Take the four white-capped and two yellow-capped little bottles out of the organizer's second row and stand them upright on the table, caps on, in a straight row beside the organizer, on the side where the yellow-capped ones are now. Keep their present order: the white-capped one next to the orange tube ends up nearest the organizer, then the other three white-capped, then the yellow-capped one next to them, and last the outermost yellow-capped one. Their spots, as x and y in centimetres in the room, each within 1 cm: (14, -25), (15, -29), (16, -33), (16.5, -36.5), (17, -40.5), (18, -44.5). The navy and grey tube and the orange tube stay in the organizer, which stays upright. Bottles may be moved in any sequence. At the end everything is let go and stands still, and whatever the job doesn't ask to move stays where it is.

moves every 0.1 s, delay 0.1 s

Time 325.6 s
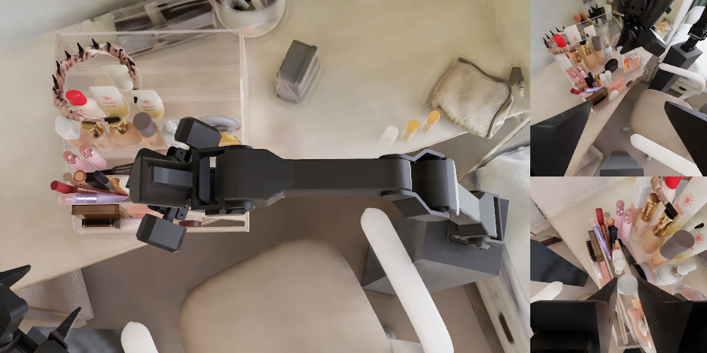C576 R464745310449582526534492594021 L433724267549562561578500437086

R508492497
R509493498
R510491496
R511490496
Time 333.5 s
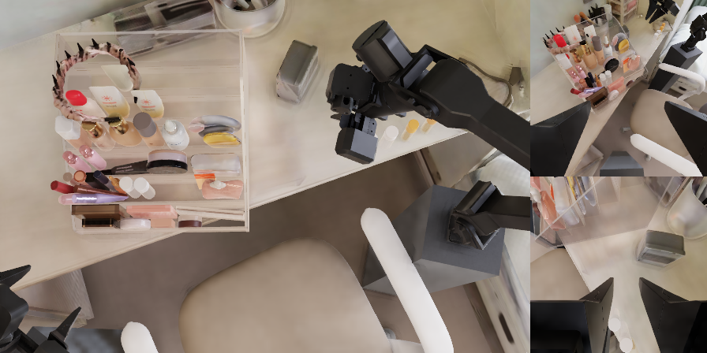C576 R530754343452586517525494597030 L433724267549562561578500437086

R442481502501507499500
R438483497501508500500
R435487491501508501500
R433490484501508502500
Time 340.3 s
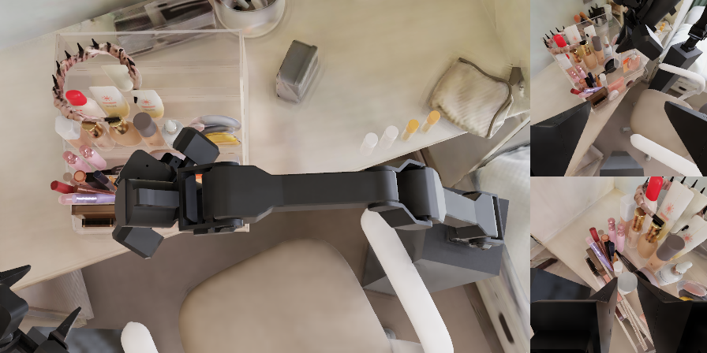C576 R459741308449578536554496584021 L433724267549562561578500437086

hold
hold
hold
hold
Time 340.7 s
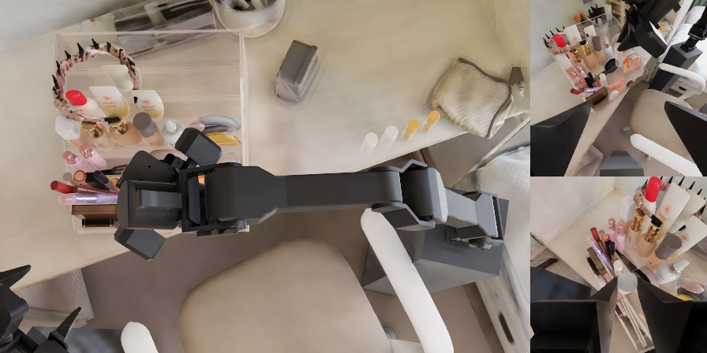C576 R460740308449578536554496584021 L433724267549562561578500437086

R501500501
R504498504
R509498507500501500500
R515497511500503500500
R520497513500503500500
R525498516500503500500
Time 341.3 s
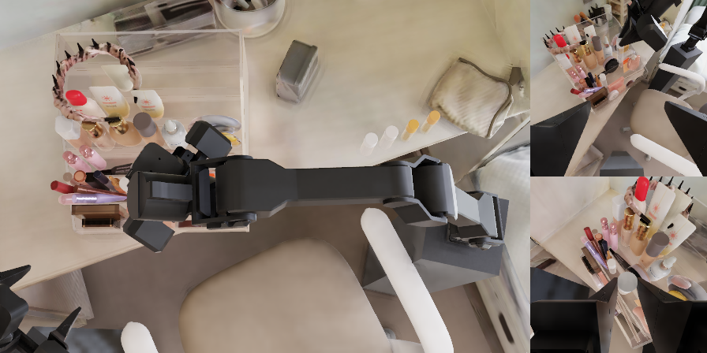C576 R465739311450578537556496583021 L433724267549562561578500437086

R529499518500504500500
R534499518500504500500
R538502518499505500500
R542505519500505500500
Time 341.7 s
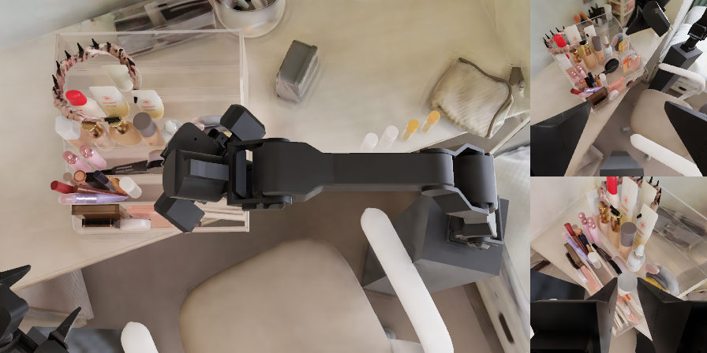C576 R477738318452578540560496580021 L433724267549562561578500437086

R545508518500505500500
R548513517500505500500
R550516516500506500500
R550519514500506500500
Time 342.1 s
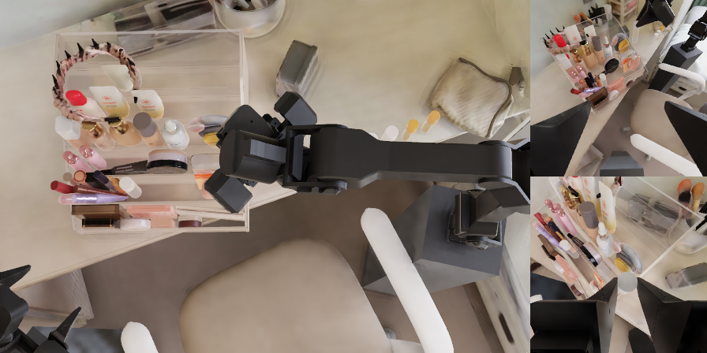C576 R496741325455578543566497575021 L433724267549562561578500437086

R550523511500505500500
R549526510500505500500
R547527508500505501500
R544528507500505500500
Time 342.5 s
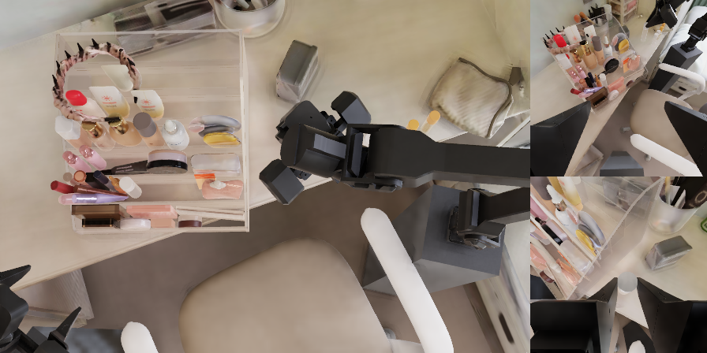C576 R516750329458578547572497570021 L433724267549562561578500437086

R540529504500504500500
R536528503500504500500
R532527502500504500500
R527523501500503500500
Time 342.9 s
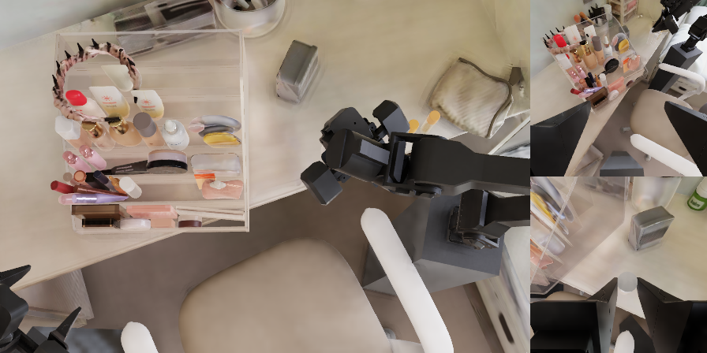C576 R532761331461578549576497565021 L433724267549562561578500437086

R521519501500503500500
R515514501
R508508500
R503503501
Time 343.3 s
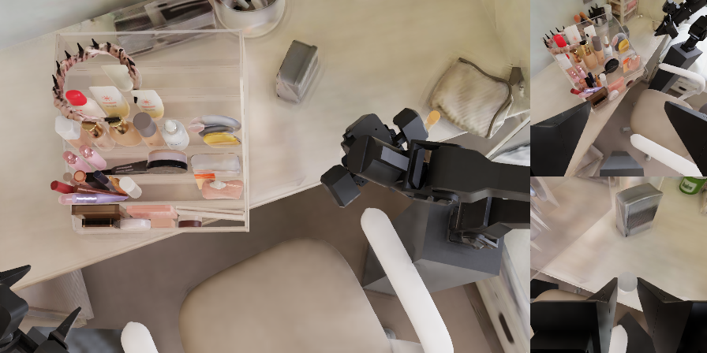C576 R540768331463578551578497562021 L433724267549562561578500437086

hold
hold
hold
hold
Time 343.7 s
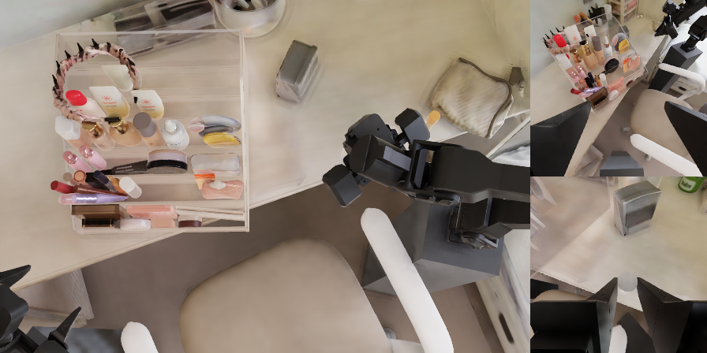C576 R541769331463578551578497562021 L433724267549562561578500437086

R500506500
R500511500
R500514500
R500510500
R501508500
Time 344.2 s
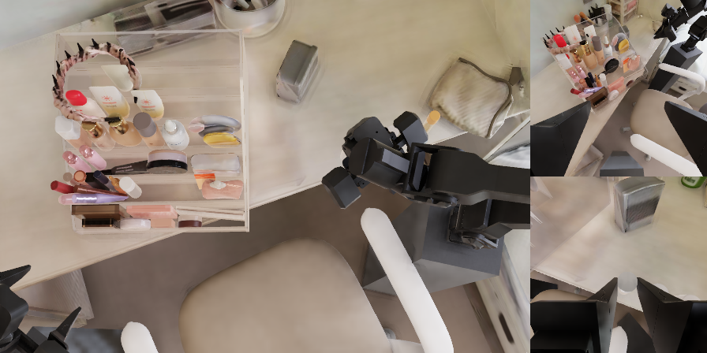C576 R541773331462577551578497562021 L433724267549562561578500437086

R500506500
R500506500
R500504500
R500502500500500500514
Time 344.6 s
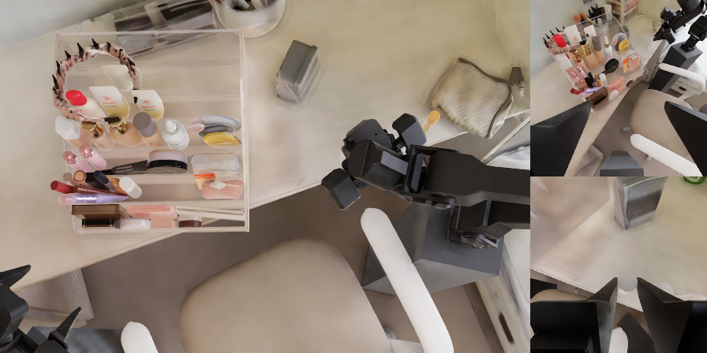C576 R541775331462577551578497562021 L433724267549562561578500437086

R500501500500500500510
R501501500500500500505
hold
hold
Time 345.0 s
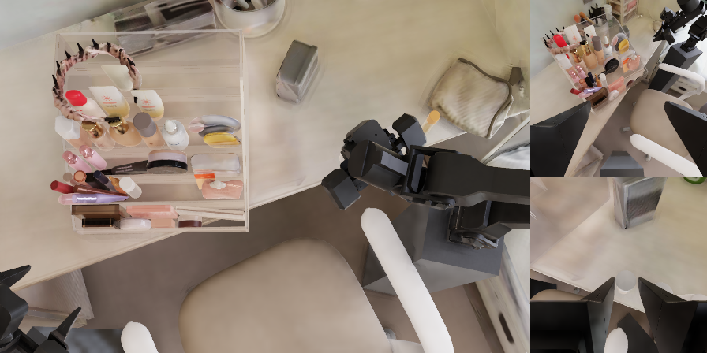C576 R541775331462577551578497562029 L433724267549562561578500437086

hold
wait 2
R500494500
R499487500
R499484500
